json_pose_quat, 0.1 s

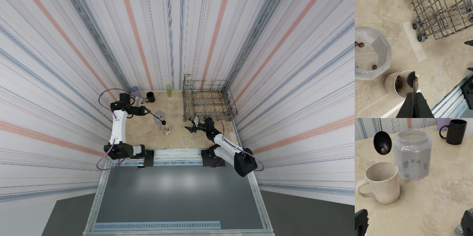R 220 -87 178, 42 86 -28, 90 -44 -1, 80. L 264 214 297, 34 -67 -66, -37 -74 56, 3. Camera -167 -2 954, 49 0 -87, -1 -100 -1
{"right": {"position": [0.220, -0.087, 0.178], "rotation": [0.322, -0.680, -0.419, -0.509], "gripper": 0.080}, "left": {"position": [0.264, 0.214, 0.297], "rotation": [0.338, 0.905, -0.116, 0.231], "gripper": 0.003}}

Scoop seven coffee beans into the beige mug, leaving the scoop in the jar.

{"right": {"rotation": [0.322, -0.680, -0.419, -0.508]}, "left": {"position": [0.253, 0.193, 0.271], "rotation": [0.303, 0.901, -0.166, 0.262], "gripper": 0.000}}
